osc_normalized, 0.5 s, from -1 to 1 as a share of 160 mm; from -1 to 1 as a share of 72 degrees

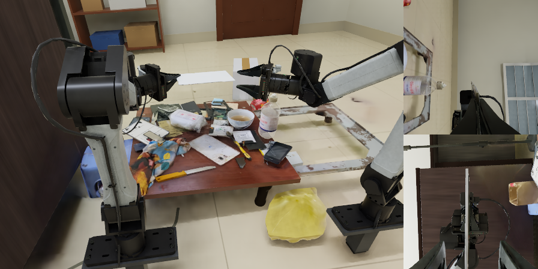R 354 -33 270, 49 87 -1, -1 0 -100, 44. L 400 168 273, 55 -83 -1, 2 0 100, 3. Camera -381 203 548, 84 -12 -53, -15 -99 0

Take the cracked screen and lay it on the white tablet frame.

[0.103, 0.186, 0.045, 0.002, 0.000, -0.002, 0.33, 0.000, 0.000, 0.000, 0.000, 0.000, 0.000, 1.00]
